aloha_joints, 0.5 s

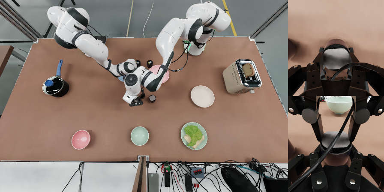R joints 18 54 35 -111 -139 112 143, 544 -47 21, 92 15 -37, 16 -99 0, 60. L joints -59 66 23 -50 -22 112 -49, 544 -46 64, 0 1 -100, 15 -99 -1, 49. Camera 822 24 940, -33 -1 -94, 0 100 -1
[-1.031, 1.158, 0.405, -0.872, -0.388, 1.959, -0.855, 0.56, 0.318, 0.936, 0.606, -1.939, -2.431, 1.956, 2.503, 0.68]

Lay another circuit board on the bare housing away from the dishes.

[-1.032, 1.151, 0.403, -0.887, -0.393, 1.971, -0.850, 0.76, 0.318, 0.936, 0.606, -1.939, -2.431, 1.956, 2.503, 0.51]
